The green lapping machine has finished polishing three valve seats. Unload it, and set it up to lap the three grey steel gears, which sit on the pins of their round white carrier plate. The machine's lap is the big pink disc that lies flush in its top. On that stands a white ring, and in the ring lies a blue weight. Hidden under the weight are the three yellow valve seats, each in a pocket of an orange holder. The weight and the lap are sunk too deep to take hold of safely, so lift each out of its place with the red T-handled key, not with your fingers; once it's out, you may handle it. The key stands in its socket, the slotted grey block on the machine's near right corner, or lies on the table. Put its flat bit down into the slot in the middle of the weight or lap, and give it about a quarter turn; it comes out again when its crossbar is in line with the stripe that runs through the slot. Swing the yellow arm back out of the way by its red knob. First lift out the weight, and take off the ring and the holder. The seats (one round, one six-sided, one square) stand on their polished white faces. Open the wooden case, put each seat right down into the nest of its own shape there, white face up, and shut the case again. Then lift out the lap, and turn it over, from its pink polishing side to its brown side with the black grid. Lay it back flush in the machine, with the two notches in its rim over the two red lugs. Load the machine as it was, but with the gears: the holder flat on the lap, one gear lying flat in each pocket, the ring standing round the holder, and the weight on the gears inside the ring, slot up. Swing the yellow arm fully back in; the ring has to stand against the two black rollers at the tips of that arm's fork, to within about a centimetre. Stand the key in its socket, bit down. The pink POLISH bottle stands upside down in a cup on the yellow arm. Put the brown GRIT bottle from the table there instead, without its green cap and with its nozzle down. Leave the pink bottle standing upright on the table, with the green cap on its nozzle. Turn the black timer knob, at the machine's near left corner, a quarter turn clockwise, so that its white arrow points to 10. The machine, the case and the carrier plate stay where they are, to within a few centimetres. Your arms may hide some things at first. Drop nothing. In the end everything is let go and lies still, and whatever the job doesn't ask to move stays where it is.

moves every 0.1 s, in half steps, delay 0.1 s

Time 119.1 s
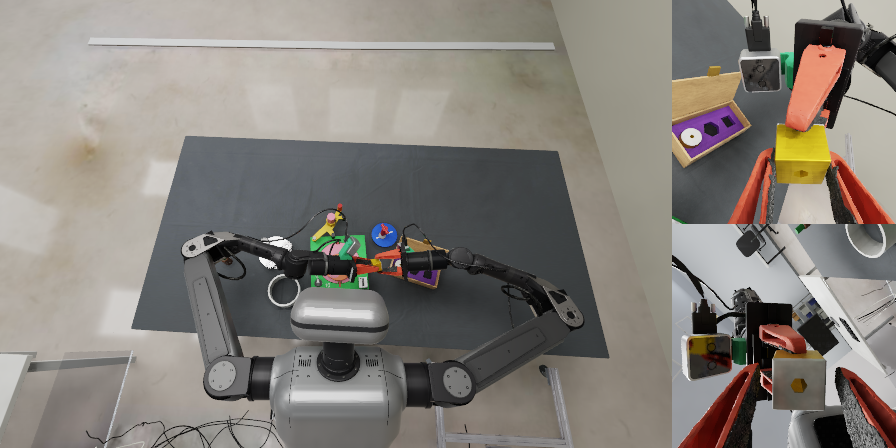C569 R530727304402520498517574435045 L531729303596528504522434428029

R502500501500500500488
R502500501502500499488
R501500502500500500488
R500500500500500500488
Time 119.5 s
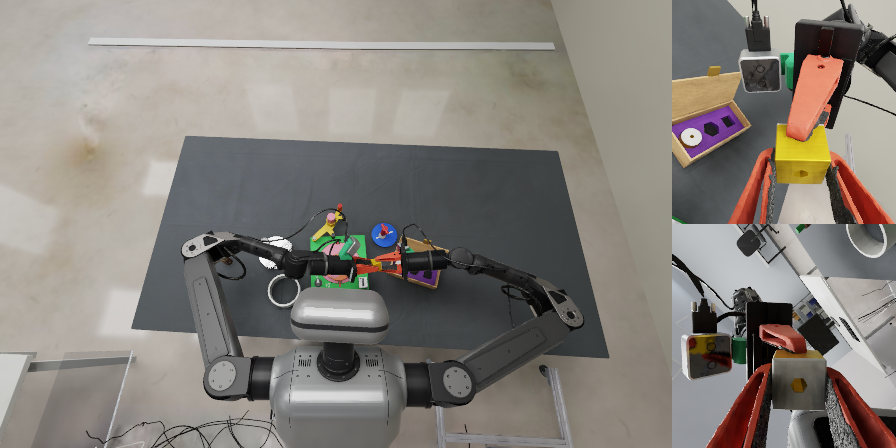C569 R530727304402520498517574435030 L531729303596528504522434428029

R500500500500500500488
R500500500500500500494
R501500502500500500494
R500500500500500500494
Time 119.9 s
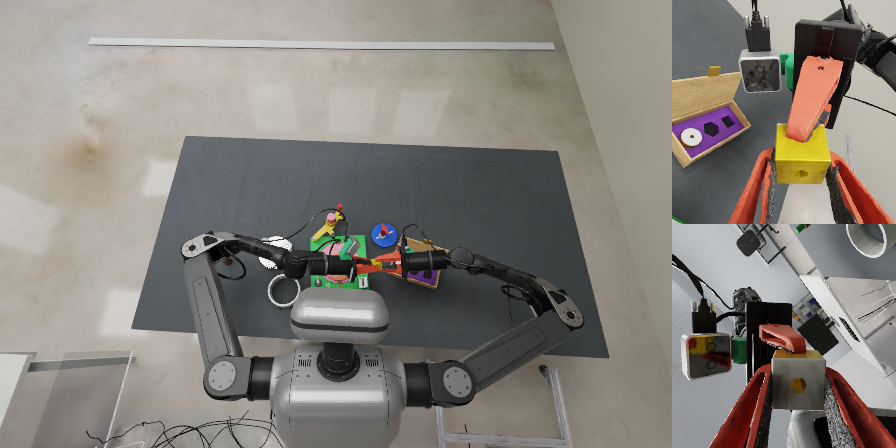C569 R530727304402520498517574435029 L531729303596528504522434428029

R500500500500500500504
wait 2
L500500500500500500531
L500500500500500500531
L500500500500500500522
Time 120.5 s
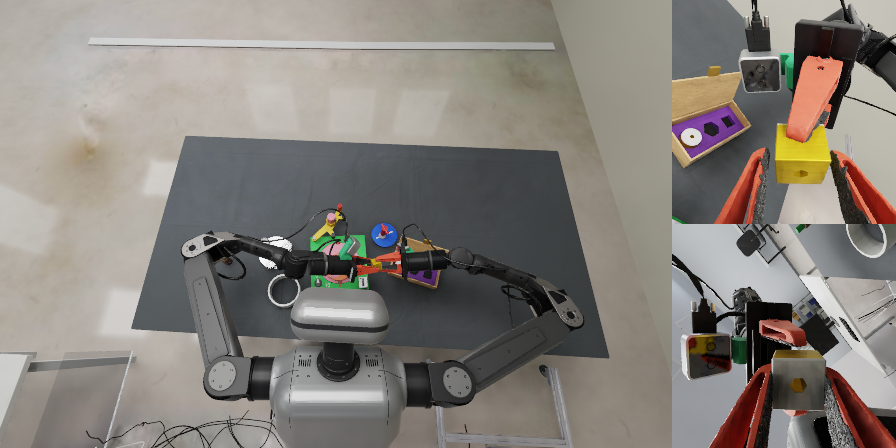C569 R530727304402520498517574435029 L531729303596528504522434428055

L502500499500500500505
hold
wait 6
L469494500
L414478497
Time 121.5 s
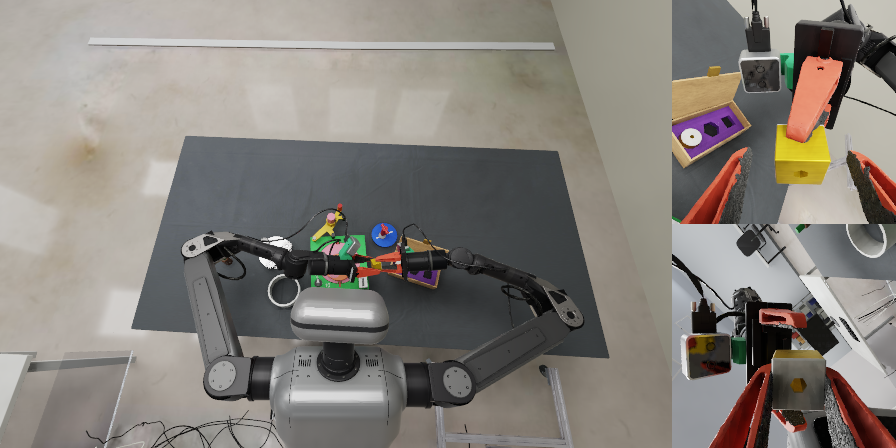C569 R530727304402520498517574435029 L530729303596527503521434428060

L396470498
L430482511
L475494507
hold
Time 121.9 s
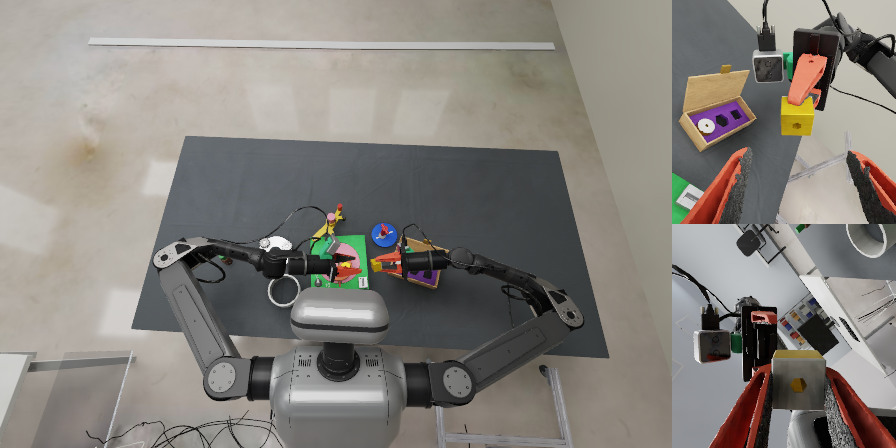C569 R530727304402520498517574435029 L517725303596528505522435428060

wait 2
L502506501499502502500
L505524517503498510500
L511550539507492519500
L514576550512488530500
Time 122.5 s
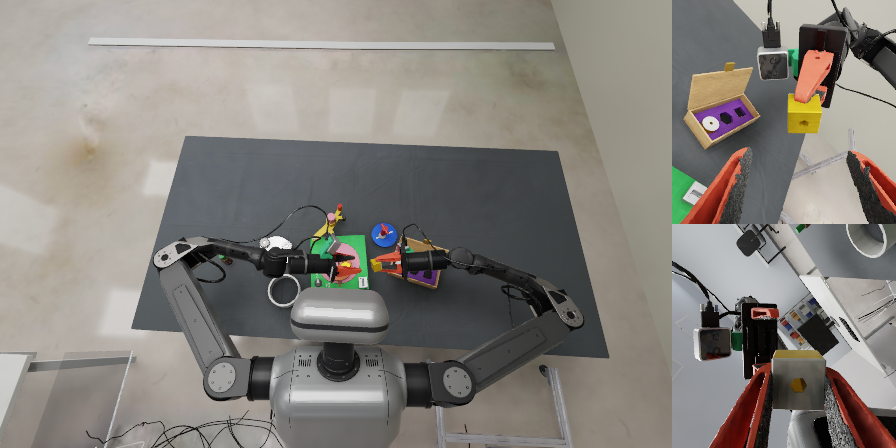C569 R530727304402520498517574435029 L517728305595532506525437427060

L515598552515490537500
L510614549515492546500
L504624543515496552500
L498624530514502556500
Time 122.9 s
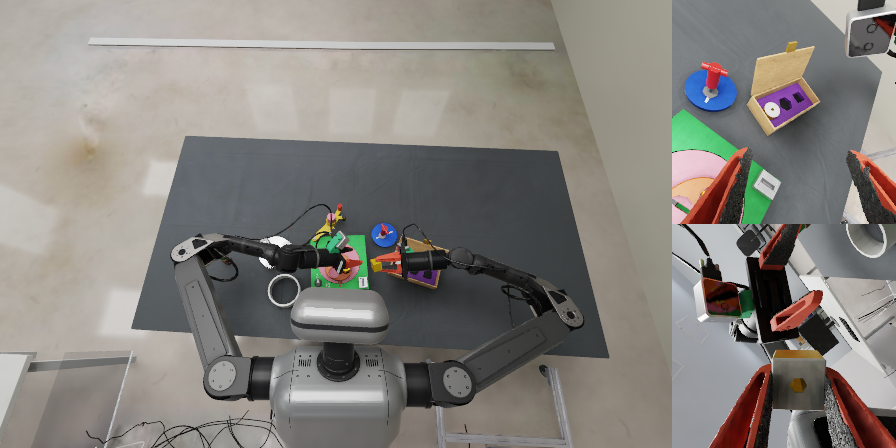C569 R530727304402520498517574435029 L517751318578559519549460422060

L490620517510506559500
L485612506508512558500
L482598495505516555500
L480582487502518551500
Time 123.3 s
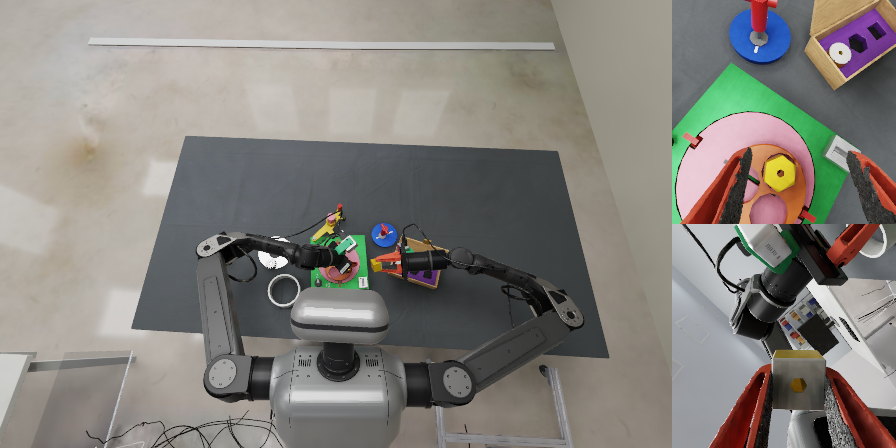C569 R530727304402520498517574435029 L512773321550584520554488417060

L481562485500518544500
L487542485498514532500
L493524490499508519500
L499512496500504508500
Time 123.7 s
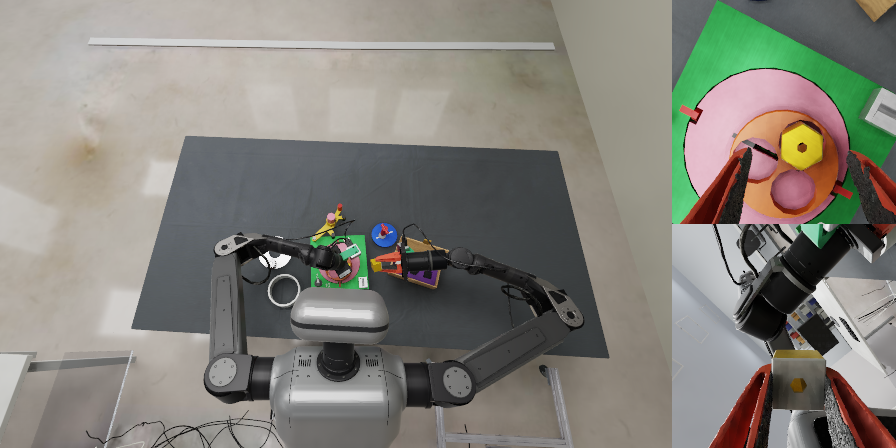C569 R530727304402520498517574435029 L509781319532593517547500412060

L501504498
hold
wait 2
R501502498
R502508491503496497500
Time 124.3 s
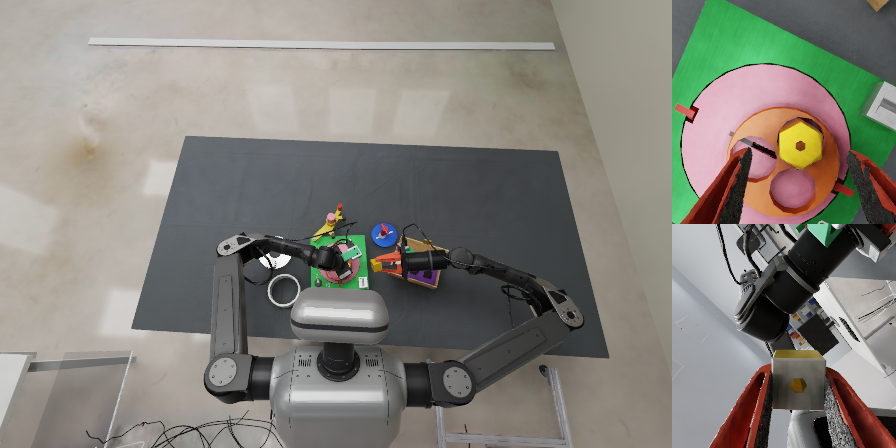C569 R530727304402520498517574435029 L509782318530594516546501411060

R504520484504492493500
R506532478505490488500
R508542471506488484500
R511552464509484481500
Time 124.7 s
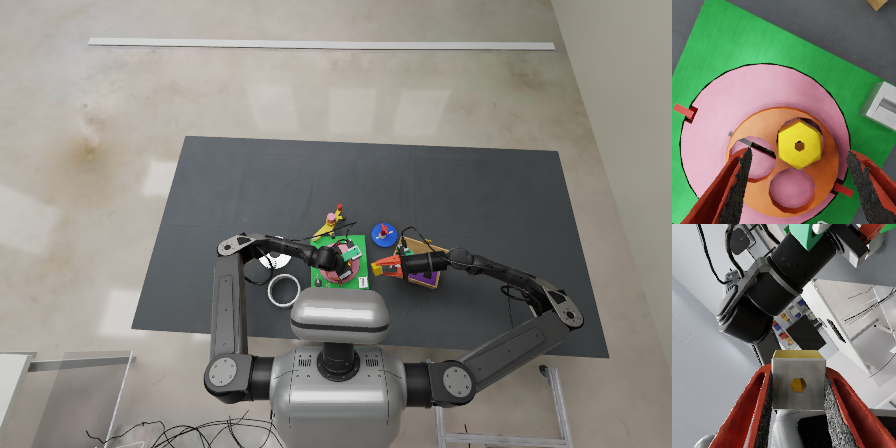C569 R531733301404527493526576440029 L509782318530594516546501411060

R516560460511480478500
R522570461509480475500
R529578463512482468500
R536584465513482465500
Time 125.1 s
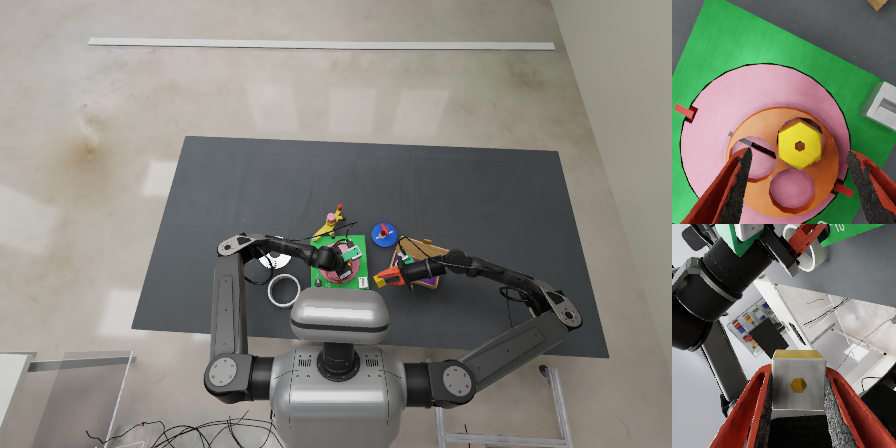C569 R535744294411543484545574450029 L509782318530594516546501411060

R544588471514482463500
R552592479515484458500
R559592490517486456500
R566588498519490455500
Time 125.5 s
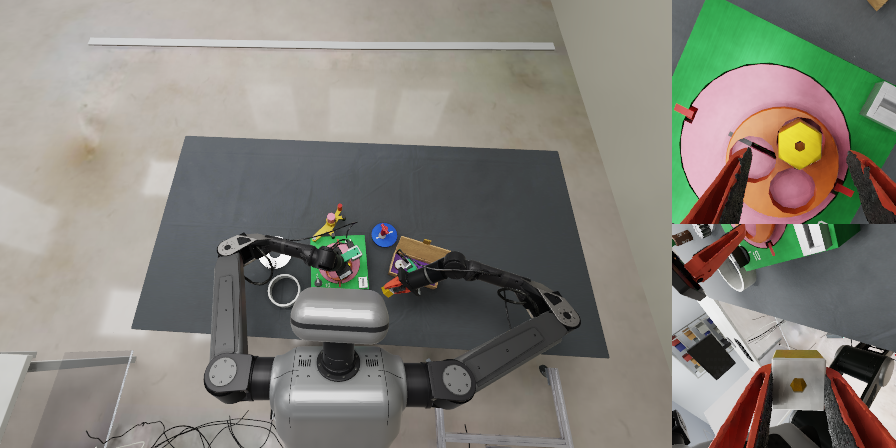C569 R546765290432571481572560466029 L509782318530594516546501411060

R571584507519494455500
R575578514521496455500
R578570526523500454500
R578558532523504456500
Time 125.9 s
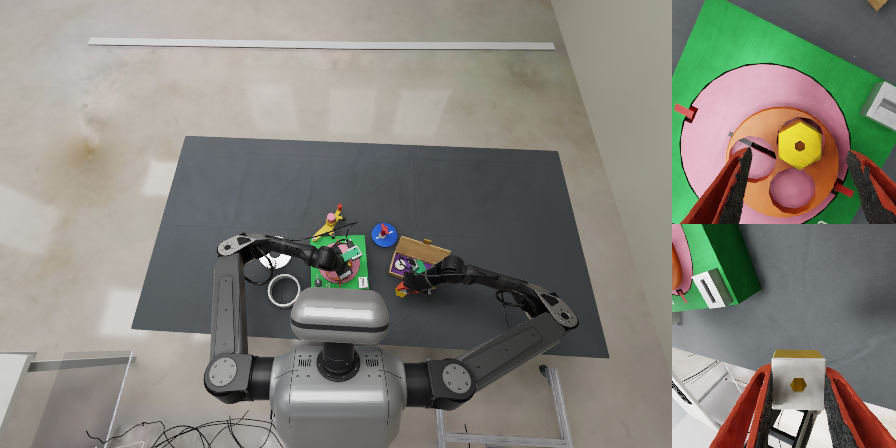C569 R561781294460591493589537475029 L509782318530594516546501411060

R577546537524506460500
R573536540525506462500
R570526541525508464500
R563516540524510468500
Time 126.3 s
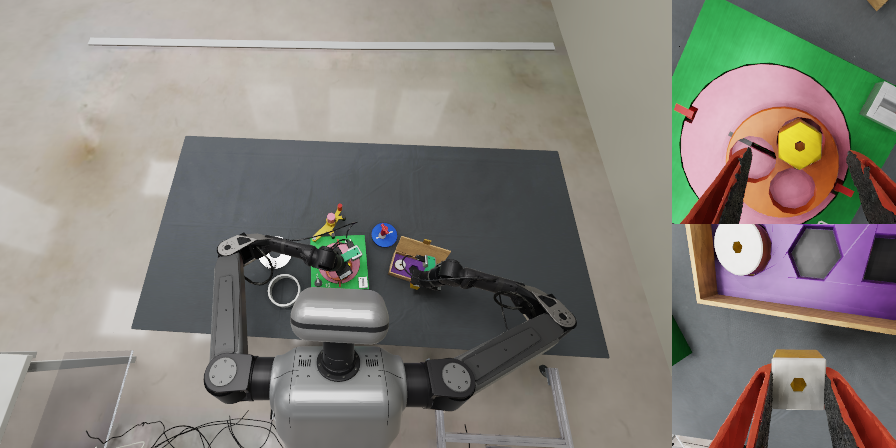C569 R576788303487599511596516475029 L509782318530594516546501411060

R556510538524510473500
R549504534520510476500
R541500528519508480500
R531496522517506485500
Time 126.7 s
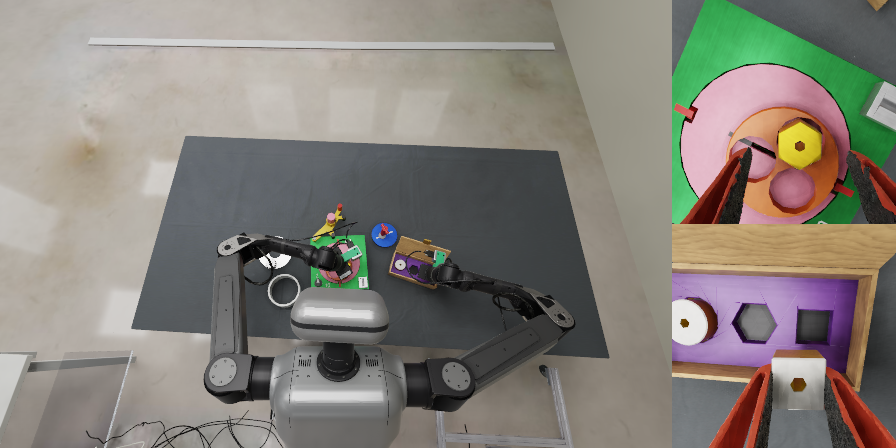C569 R587789310505596527595503470029 L509782318530594516546501411060

R523496514512506490500
R515498508507504494500
R507500504
hold
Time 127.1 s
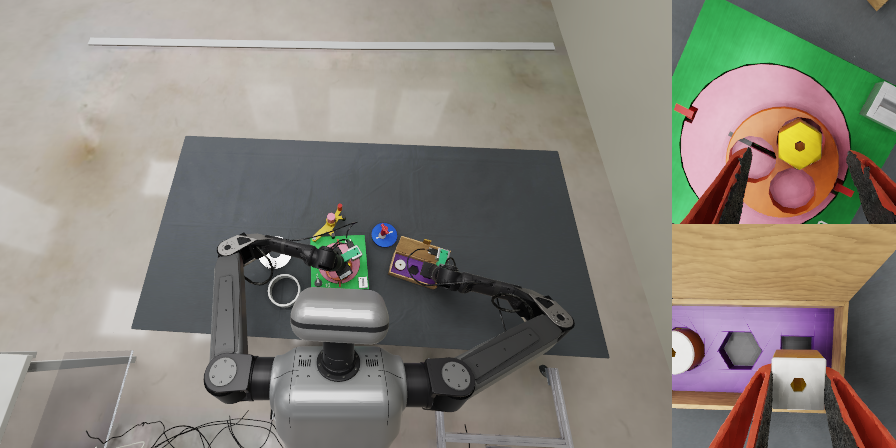C569 R589789313510594531595500468029 L509782318530594516546501411060

hold
hold
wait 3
R501518504
R504554505501500496500
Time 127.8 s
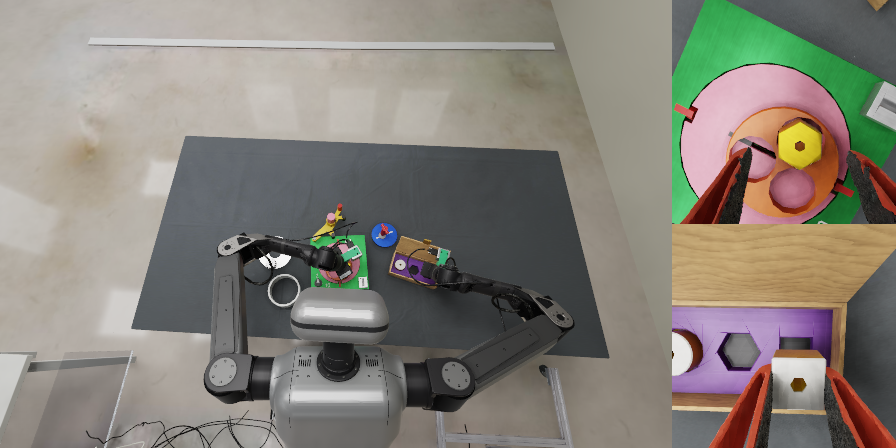C569 R590789313511594532595500468029 L509782318530594516546501411060

R503568503500500494500
R490548494
R488520493
R491504498
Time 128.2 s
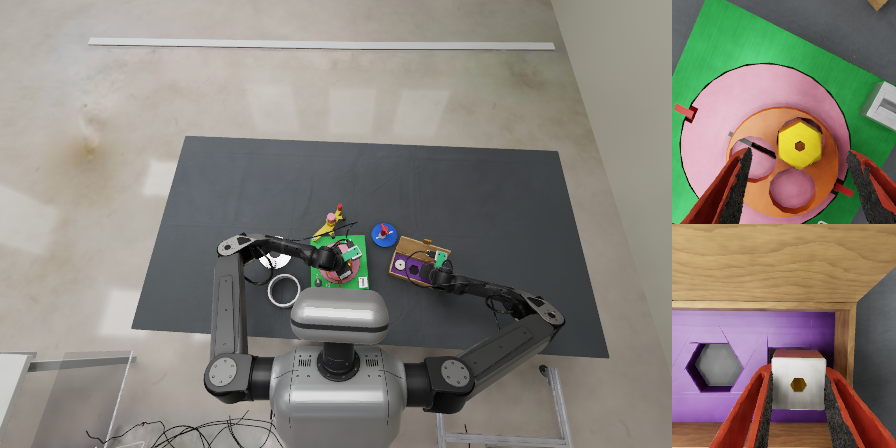C569 R591798313514594532595496468029 L509782318529594516546501411060

R496500501
R496500501
R496500501
R496500501
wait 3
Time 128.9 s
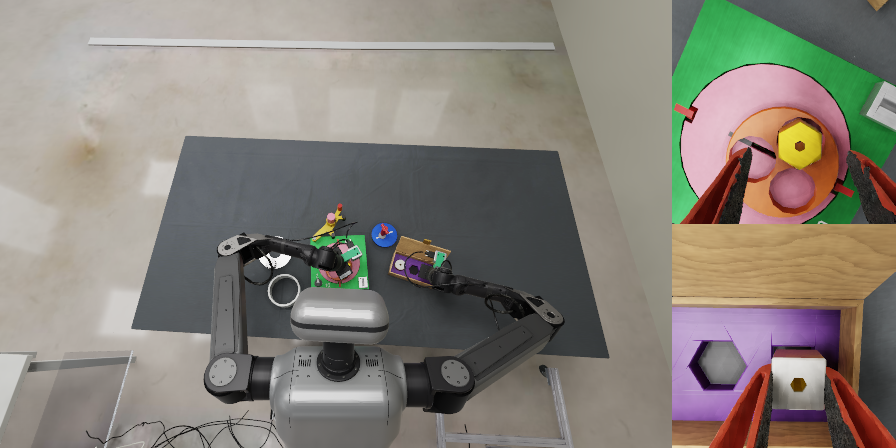C569 R590798313514594532595497468029 L509782318529594516546501411060

hold
R500502500
R498504499502500499500
R498504499
R499506496502500499500
R499506496
R498506494501500498500
